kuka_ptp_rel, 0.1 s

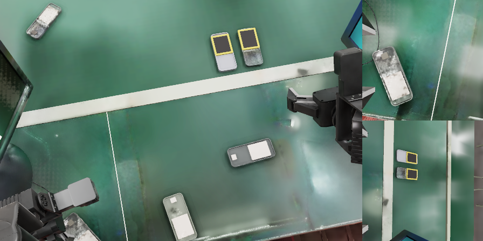R joints -7 -58 16 -125 -91 41 -51, 477 -276 260, 75 2 -66, 3 -100 0, 106. L joints -4 56 -33 -120 -24 51 -69, 332 294 93, 3 -14 -99, -98 -20 0, 70. Camera 134 69 1131, 34 -7 -94, -19 -98 0

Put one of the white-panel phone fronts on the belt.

R: GRIP(106.6)
L: PTP_REL {A1 -0.93, A2 -0.16, A3 -1.76, A4 0.71, A5 -1.30, A6 -0.97, A7 -0.19}
L: GRIP(70.7)
